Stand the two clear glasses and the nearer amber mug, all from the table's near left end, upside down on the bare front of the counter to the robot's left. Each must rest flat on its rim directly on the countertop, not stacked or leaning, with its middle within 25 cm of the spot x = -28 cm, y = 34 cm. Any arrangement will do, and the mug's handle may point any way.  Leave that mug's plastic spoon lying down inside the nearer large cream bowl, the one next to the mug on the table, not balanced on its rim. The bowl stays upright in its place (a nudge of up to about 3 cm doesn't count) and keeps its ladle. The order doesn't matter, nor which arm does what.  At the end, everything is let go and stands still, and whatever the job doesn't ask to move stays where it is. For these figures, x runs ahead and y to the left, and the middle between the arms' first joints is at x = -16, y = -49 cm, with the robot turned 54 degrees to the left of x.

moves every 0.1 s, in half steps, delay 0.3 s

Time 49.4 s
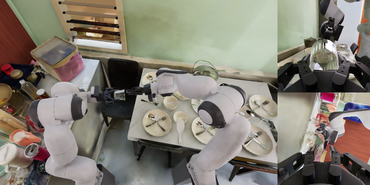C555 R481728412402519498483406471034e586641333 L458740413600505509509501400065e411647332

R568482504 L436514501498502528490
R556484503 L434516504498502528490
R546486503 L434516504498500528490
R526494501 L434518502496500528490
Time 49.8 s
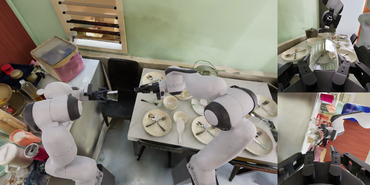C555 R497724413402519498483406471034e592639329 L442744415596525508508501400065e409645329

R516498499 L434516502496502528490
R506500500 L432514504498502528490
R504498500 L432518504498500528490
L432518502498500528490
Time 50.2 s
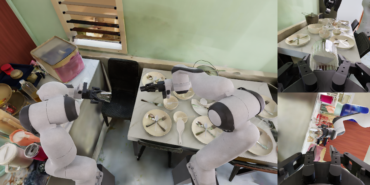C555 R501723414402519498483406471034e594638327 L430748416590542508508501400065e407644327

L434514504497502526490
L432516504495502526490
L432518504496500528490
L432520504498500528490
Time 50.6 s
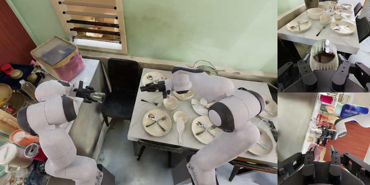C555 R502723414402519498483406471034e594638327 L413752418578562507508501400065e406643326

L434518506498500528490
L432518504496500528490
L432518506496500528490
L432518506498502528490
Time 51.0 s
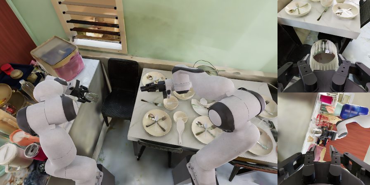C555 R502723414402519497483406471034e594638327 L401756419566575506508501400065e406643326

L432518504498502528490
L430518504496500528490
L432518504496500528490
L430518506498500528490
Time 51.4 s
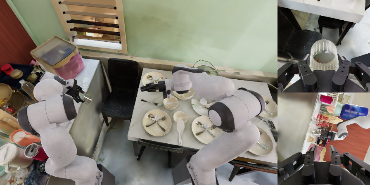C555 R502723414402519497483406471034e594638327 L386759420549587505508501400065e406644328

L432518506498500528490
L430518506498500528490
L430518506496500530490
L430518506496500528490
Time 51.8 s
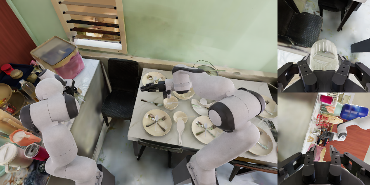C555 R502723414402519497483406471034e594638327 L372763422531595503508501400065e407646330

L432518506498500528490
L440522503497500524490
L450526501497500522490
L474518501499500512490
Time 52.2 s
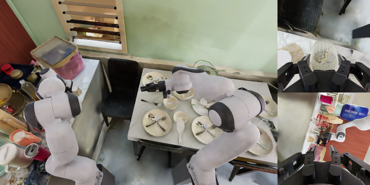C555 R502723414402519497483406471034e594638327 L357767423511599501508500400065e408648334

L486520503
L492524498500500502490
L490530499
L496528500
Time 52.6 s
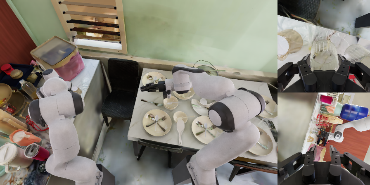C555 R502723414402519497483406471034e594638327 L350772424501600500508500400065e409651339

L500518502
L498516500
L498516500
L500512502
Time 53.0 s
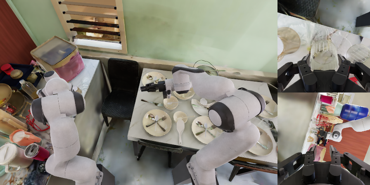C555 R502723414402519497483406471034e594638327 L350776424500600500508500400065e409653341

L500510502
L500512500
L500510500
L500508498
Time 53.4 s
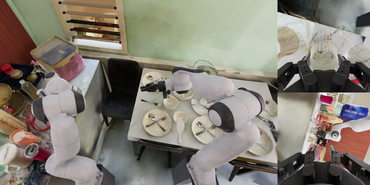C555 R502723414402519497483406471034e594638327 L350779424500600500508500400065e408654342

L500508498
L500508498
L500508498
L500508498
L500508498
L500508496
L500508496
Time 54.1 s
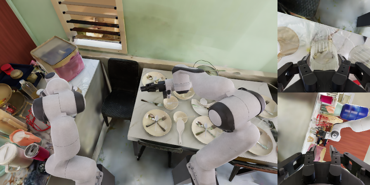C555 R502723414402519497483406471034e594638327 L349779424500600501508501400065e408654342

L500508496
L502508496
L502508496
L502508496
L502508496
L502508496
L502508496
L502508496498500500520
L502508496498500500520
L500506496498500500520
L500496500500500502513
L498474502
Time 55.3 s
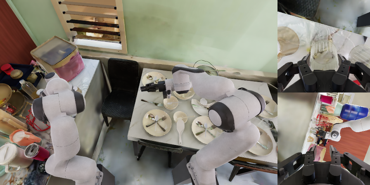C555 R502723414402519497483406471034e594638327 L350780424500600500508500400071e408654342

L500464498
L500438496
L502416496
L502396496
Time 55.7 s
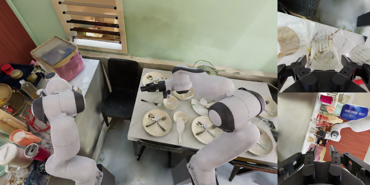C555 R502723414402519497483406471034e594638327 L349776424499600501508501400084e408652339

L502394494
L500414494
L500434496
L500468496
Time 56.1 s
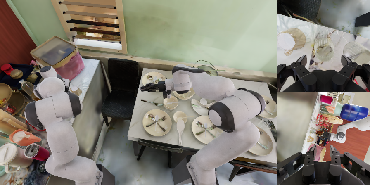C555 R502723414402519497483406471034e594638327 L349758424499600501508501400084e407647333

L500486496
L500496496
L500496496
L500496496
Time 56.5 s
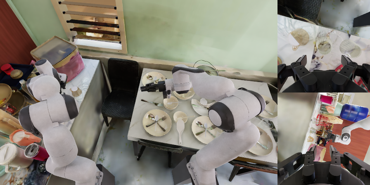C555 R502723414402519497483406471034e594638327 L349750424499600500508500400084e407644328

L500498496
L500498496
L500498496
L502498496
L502498498
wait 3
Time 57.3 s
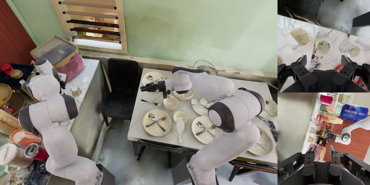C555 R502723414402519497483406471034e594638327 L350749424499600500508500400084e407644328

hold
hold
hold
hold
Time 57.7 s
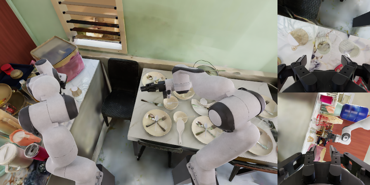C555 R502723414402519497483406471034e594638327 L350749424499600500508500400084e407644327

hold
hold
hold
hold
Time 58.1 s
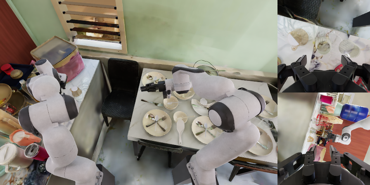C555 R502723414402519497483406471034e594638327 L350749424499600500508500400084e407644327

hold
hold
hold
hold
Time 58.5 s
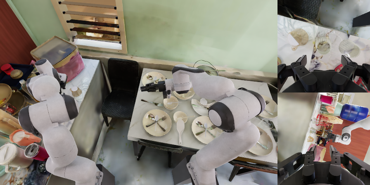C555 R502723414402519497483406471034e594638327 L350749424499600500508500400084e407644327

done
